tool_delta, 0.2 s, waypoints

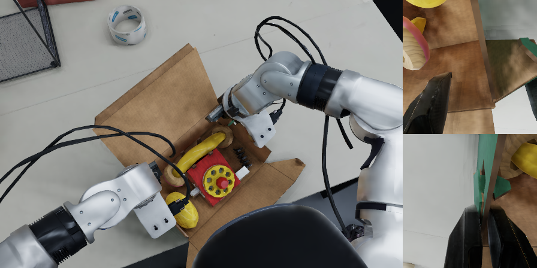R 45 611 286, -23 94 24, -72 0 -69, 5. L -117 610 133, -15 96 24, -85 0 -53, 54. Camera 674, 0 93 36, 100 0 0

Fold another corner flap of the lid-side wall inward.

R499498500501500500495 L507498499494501478499
